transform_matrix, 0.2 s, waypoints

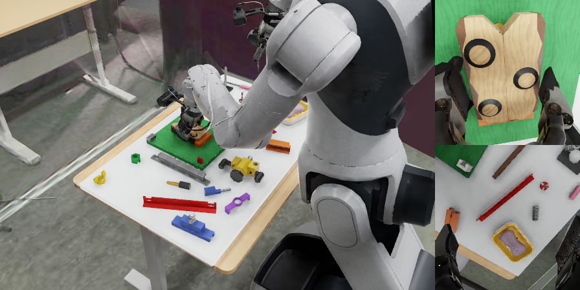R 369 -237 263, 35 24 -91, 57 -82 0, 109. L 474 -10 41, 34 -15 -93, -7 -99 14, 74. Camera -219 846 883, 43 -64 -64, -83 -56 0
right matrix: 0.748 0.567 0.345 0.369 0.514 -0.824 0.239 -0.237 0.420 -0.001 -0.908 0.263; gripper: 0.109
left matrix: 0.938 -0.069 0.340 0.474 -0.017 -0.988 -0.152 -0.010 0.346 0.137 -0.928 0.041; gripper: 0.074

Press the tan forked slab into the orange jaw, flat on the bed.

right matrix: 0.746 0.568 0.347 0.369 0.515 -0.823 0.239 -0.237 0.421 0.000 -0.907 0.263
left matrix: 0.939 -0.068 0.338 0.466 -0.017 -0.988 -0.152 -0.009 0.344 0.137 -0.929 0.040; gripper: 0.033
